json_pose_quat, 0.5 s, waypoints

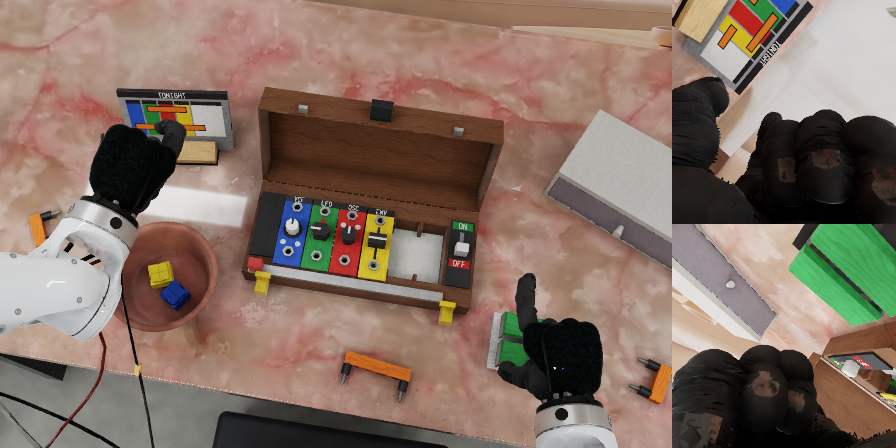R 320 -267 104, 38 14 -91, -92 7 -38, 89, tips -30 -91 204, -24 -208 201, 8 -122 129, 21 -120 123, 31 -118 111. L 468 281 186, 54 -3 -84, 84 -4 55, 42, tips -14 116 191, -13 173 194, -1 122 126, 9 123 120, 18 125 101. Camera 85 -24 957, 38 6 -93, 15 -99 0
{"right": {"position": [0.320, -0.267, 0.104], "rotation": [0.192, -0.678, 0.705, -0.083], "gripper": 0.089, "thumb": [-0.030, -0.091, 0.204], "index": [-0.024, -0.208, 0.201], "middle": [0.008, -0.122, 0.129], "ring": [0.021, -0.120, 0.123], "little": [0.031, -0.118, 0.111]}, "left": {"position": [0.468, 0.281, 0.186], "rotation": [0.206, 0.696, 0.660, 0.196], "gripper": 0.042, "thumb": [-0.014, 0.116, 0.191], "index": [-0.013, 0.173, 0.194], "middle": [-0.001, 0.122, 0.126], "ring": [0.009, 0.123, 0.120], "little": [0.018, 0.125, 0.101]}}

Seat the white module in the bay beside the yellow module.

{"right": {"position": [0.310, -0.295, 0.098], "rotation": [0.201, -0.675, 0.704, -0.093], "gripper": 0.091, "thumb": [-0.029, -0.091, 0.204], "index": [-0.024, -0.208, 0.202]}, "left": {"rotation": [0.206, 0.695, 0.660, 0.195], "gripper": 0.041, "little": [0.018, 0.125, 0.100]}}
